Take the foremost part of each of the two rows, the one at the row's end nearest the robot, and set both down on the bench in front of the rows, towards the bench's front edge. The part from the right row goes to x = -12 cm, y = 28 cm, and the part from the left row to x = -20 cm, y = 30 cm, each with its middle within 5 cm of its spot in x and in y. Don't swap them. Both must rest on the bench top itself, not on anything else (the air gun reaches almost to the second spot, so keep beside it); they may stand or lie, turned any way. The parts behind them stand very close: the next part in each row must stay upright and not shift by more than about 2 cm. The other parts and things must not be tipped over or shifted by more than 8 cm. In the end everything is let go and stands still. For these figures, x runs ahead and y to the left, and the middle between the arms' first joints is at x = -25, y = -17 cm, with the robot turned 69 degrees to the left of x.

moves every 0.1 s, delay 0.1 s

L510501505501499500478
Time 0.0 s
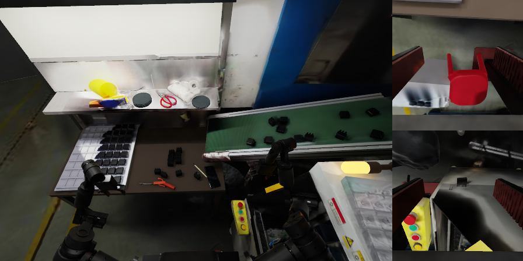C550 R594781378500600499600500506087e623749334 L372780354502600499600498508084e347752314

L521501511502498500478
L539502518503498501484e510493516
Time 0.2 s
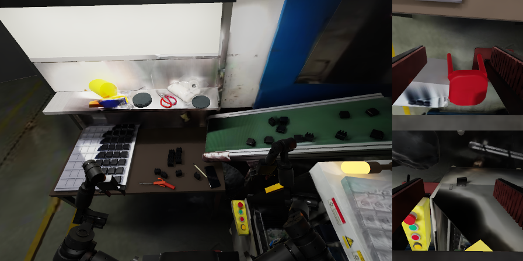C550 R594781378500600499600500506087e623749334 L374780355501600499600499509063e348752316

L553503524503498501500e515490522
L558503527503499501505
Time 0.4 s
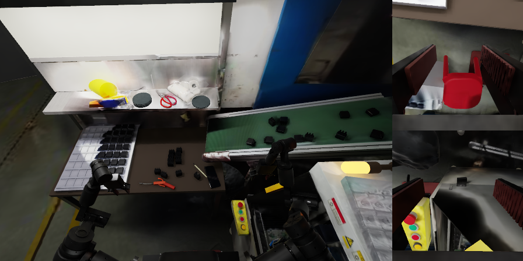C550 R594781378500600499600500506087e623749334 L385781360500600502599500512062e352750320

L560502529504498501500
L563502529504497500500
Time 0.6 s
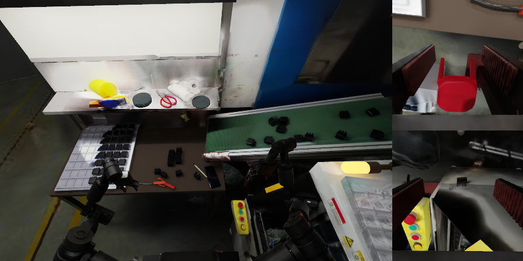C550 R594781378500600499600500506087e623749334 L400782366499600505599500516063e361749326

L563503529504497500500
L563503529505497501500e539488522
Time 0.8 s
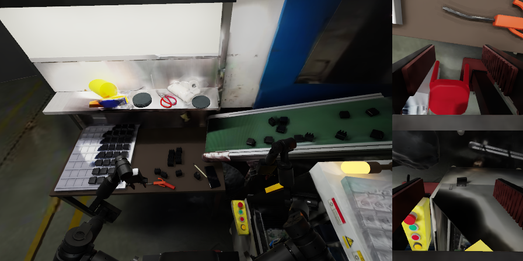C550 R594781378500600499600500506087e623749334 L409783371499600507598500518063e367748329

L563502528505497501500e540486521
L562502528504498501500
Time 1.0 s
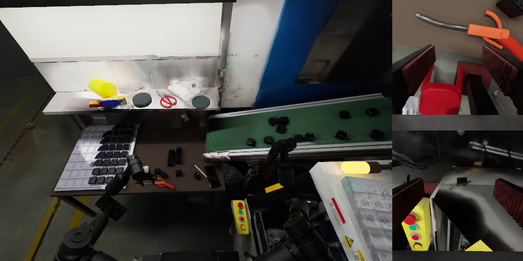C550 R594781378500600499600500506087e623749334 L422783376497599510598500521063e376745333

L562502528504497501500
L563502528504497501500
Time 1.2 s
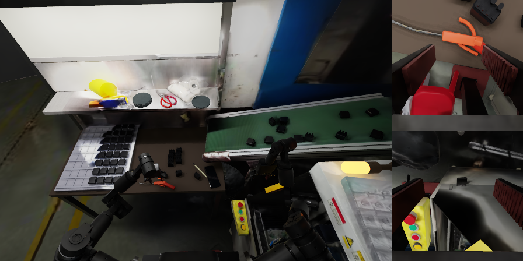C550 R594781378500600499600500506087e623749334 L438784383496599513597501525063e387741337

L563502528504497501500
L557501525504497501500
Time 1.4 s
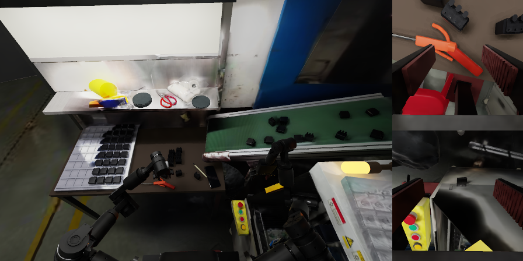C550 R594781378500600499600500506087e623749334 L447785387495599515596501527063e394738338

L551501522503498501500
L537500516503498501500
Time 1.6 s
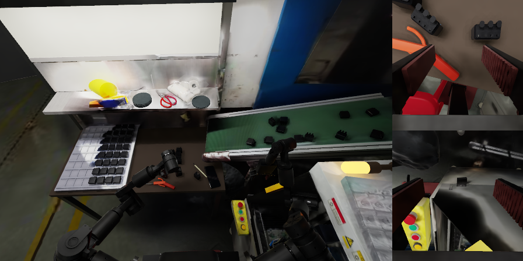C550 R594781378500600499600500506087e623749334 L457786391494598517596501529063e403734339

L525499511503498500500
L513499505
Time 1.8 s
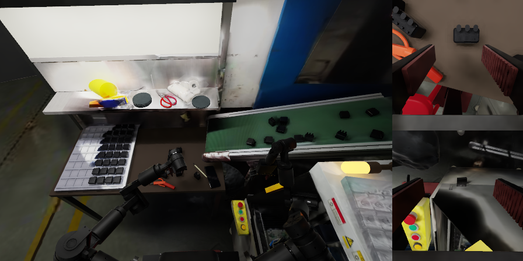C550 R594781378500600499600500506087e623749334 L463785394493598519595501531063e407732340

L505500502
L502500501
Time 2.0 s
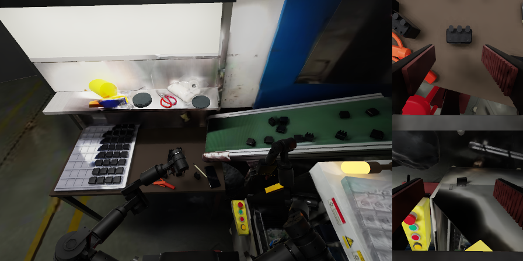C550 R594781378500600499600500506087e623749334 L464785394493598519595500531063e408732340

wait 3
L499508507
L497517514499501500500
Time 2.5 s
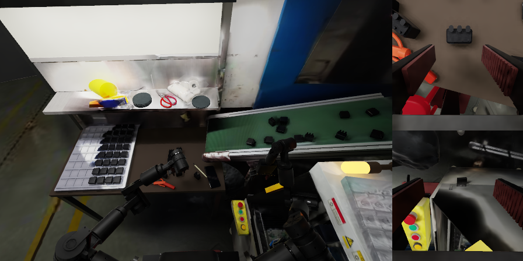C550 R594781378500600499600500506087e623749334 L464786395494598520595500530063e408731340

L496527514
L496534511
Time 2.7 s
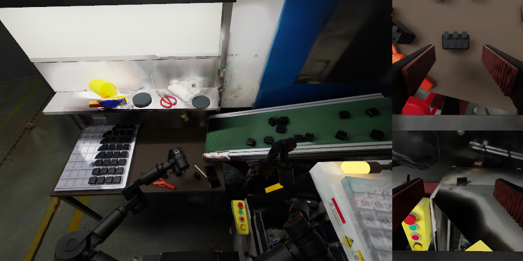C550 R594781378500600499600500506087e623749334 L464791398494598519596500530063e408732339

L497528506500500501495
L498519503500500501495e493501500
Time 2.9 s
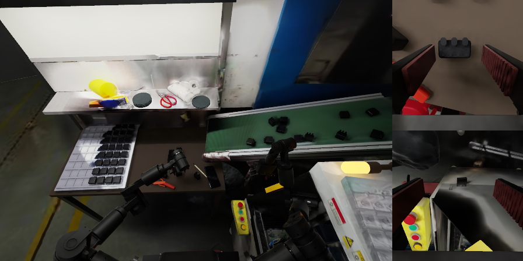C550 R594781378500600499600500506087e623749334 L463799399493598519595501530061e407734339

L499510502500500500495e493498503
L497506502500500500492
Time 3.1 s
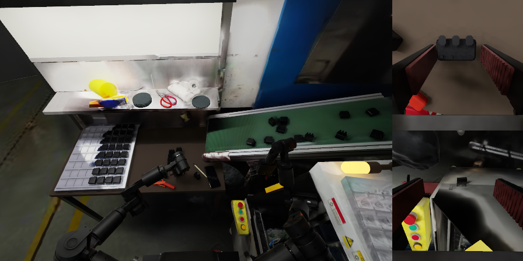C550 R594781378500600499600500506087e623749334 L463801399493598519596501530058e406734339

L499503501500500500492
L500501501500500500492
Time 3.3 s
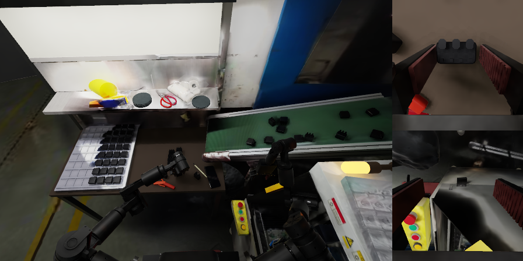C550 R594781378500600499600500506087e623749334 L463801400493598519596501530051e406734339

L500500500500500500492
L500500500500500500492
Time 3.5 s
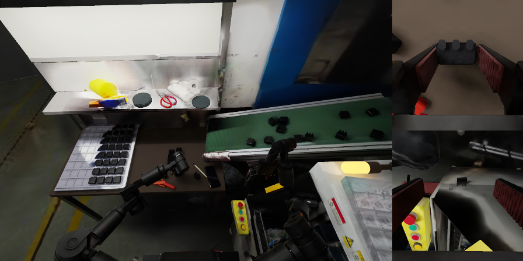C550 R594781378500600499600500506087e623749334 L463801400493598519595501530048e406734339

L500500500500500500492
L500500500500500500492
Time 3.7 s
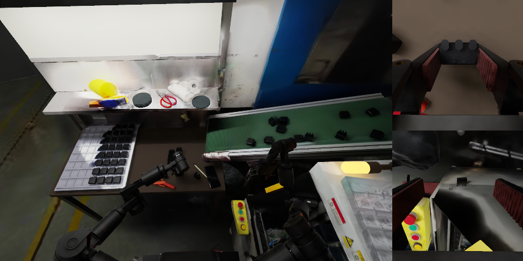C550 R594781378500600499600500506087e623749334 L463801400493598519595501530042e406734339

L501489500500500500495
L501478499500500500495
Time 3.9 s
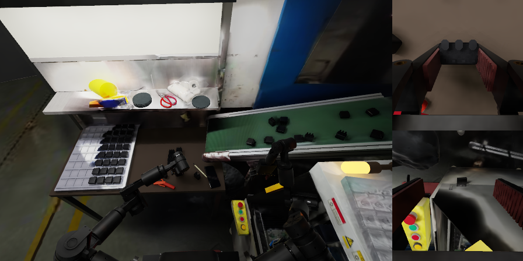C550 R594781378500600499600500506087e623749334 L462800400493598519595502530041e406733339

L503476497500501500506
L505478495
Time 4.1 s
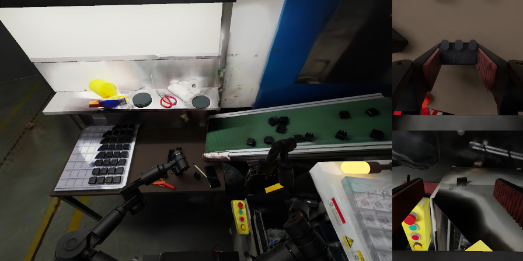C550 R594781378500600499600500506087e623749334 L463794399493598519596502529041e407731340

L504488497
L502496499
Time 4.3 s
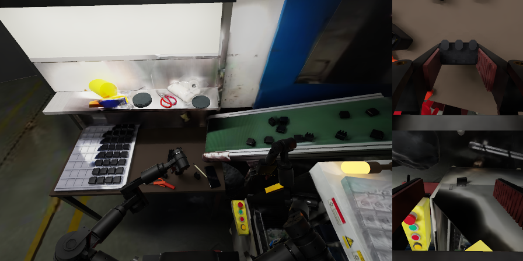C550 R594781378500600499600500506087e623749334 L464791399493598519596501529041e407730341

hold
Le496498502
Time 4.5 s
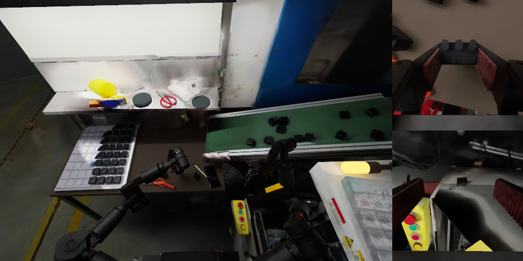C550 R594781378500600499600500506087e623749334 L464791399493598519596501529041e407729341

Le496498502
hold
